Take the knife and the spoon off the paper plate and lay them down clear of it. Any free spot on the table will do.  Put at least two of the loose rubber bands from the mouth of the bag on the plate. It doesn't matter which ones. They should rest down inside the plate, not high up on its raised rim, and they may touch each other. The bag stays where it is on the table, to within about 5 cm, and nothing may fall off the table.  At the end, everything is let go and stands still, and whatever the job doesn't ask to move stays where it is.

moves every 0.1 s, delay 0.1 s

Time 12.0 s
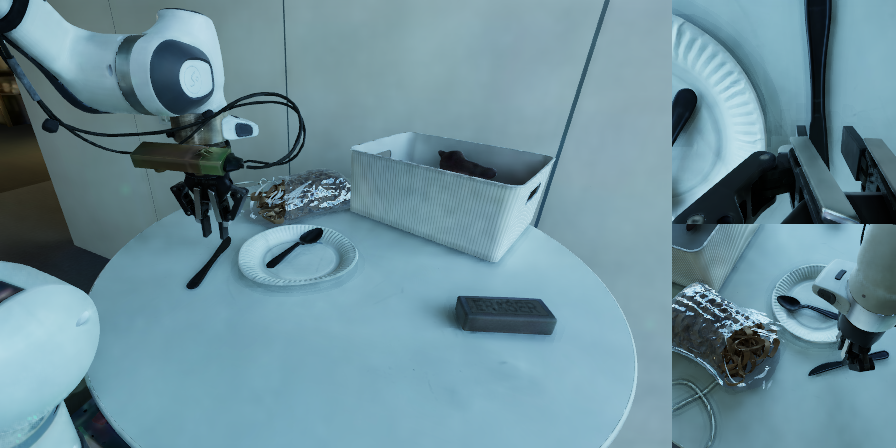C526 R446576392499600502402498520030e422466282

R549492504497519499500
R550499505496519499500
R550503507496518499500
R549505509495517498500
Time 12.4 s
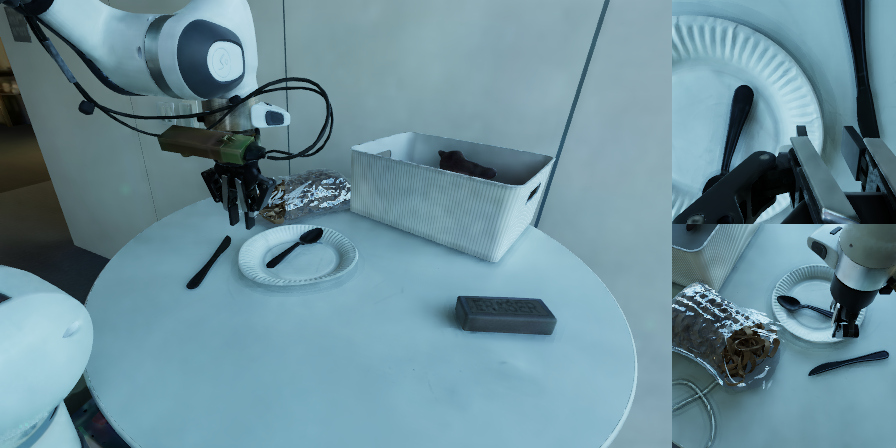C526 R459573391498600504407497537030e422466283

R539505509495513498500
R535505509496511498500
R532504509496510498500
R531503508496510497500
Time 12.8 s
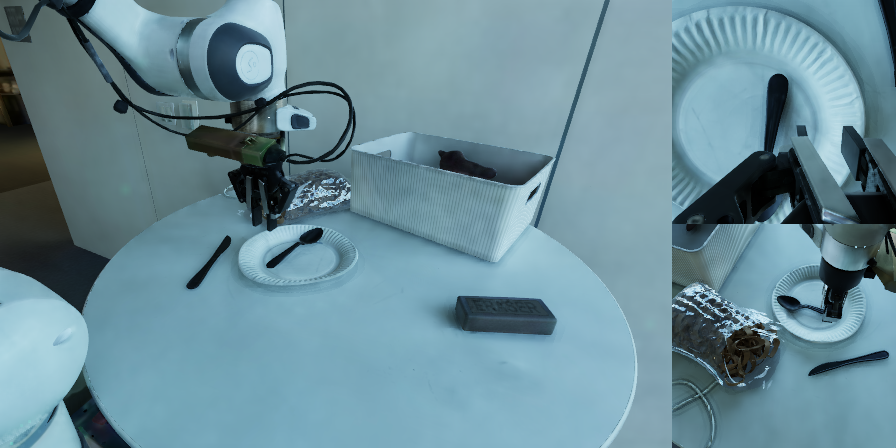C526 R468574392497600503412496547030e424466287

R529503508496509497500
R527503507496508497500
R524503507497507497500
R523503506497507497500
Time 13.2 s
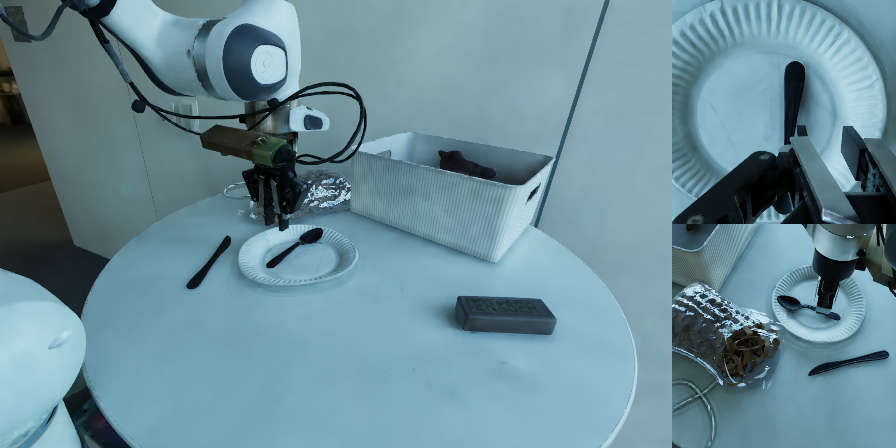C526 R473574393498600503415497553030e425465290

R522503506497506497500
R522504506497506497500
R521504506497505498500
R518504506497504498500
